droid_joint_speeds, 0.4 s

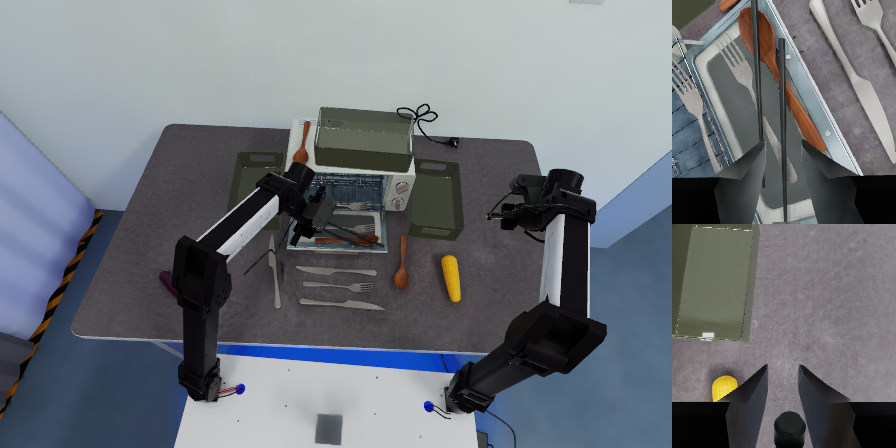R joints -20 96 93 -59 -10 -18, 390 -421 208, 49 0 -87, -2 -100 0, 24. L joints -25 117 101 -53 19 92, 406 50 113, 15 -44 -88, -84 41 -35, 29. Camera -90 8 939, 52 0 -85, 4 -100 2

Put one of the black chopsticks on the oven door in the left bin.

[0.00, 0.00, 0.00, 0.00, 0.00, 0.00, 0.73, 0.02, 0.13, -0.06, 0.17, 0.03, 0.07, 0.75]
